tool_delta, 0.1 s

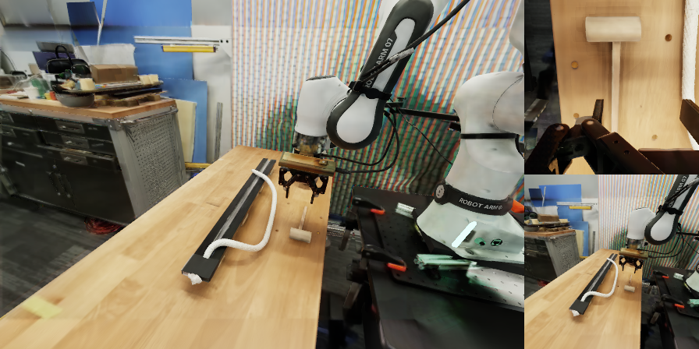R 132 366 547, -1 100 2, -95 -1 31, 69. Camera 432, 2 46 89, 100 -4 0

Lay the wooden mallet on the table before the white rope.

R502493454502501500514
